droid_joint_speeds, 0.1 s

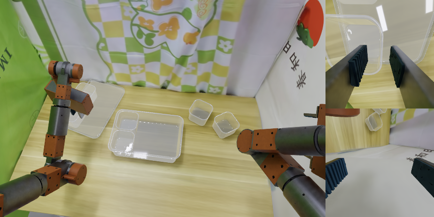R joints -29 108 111 -142 125 -150 26, 383 -363 378, 56 0 -83, 83 0 56, 88. L joints -124 -99 92 -87 11 120 14, 539 383 77, 2 5 -100, -26 -96 -5, 30. Camera 67 -24 953, 52 6 -85, 12 -99 0

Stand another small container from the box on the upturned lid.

[0.00, 0.00, 0.00, 0.00, 0.00, 0.00, 0.00, 0.00, -0.08, 0.00, 0.00, -0.09, 0.01, 0.16, 0.02, 0.66]
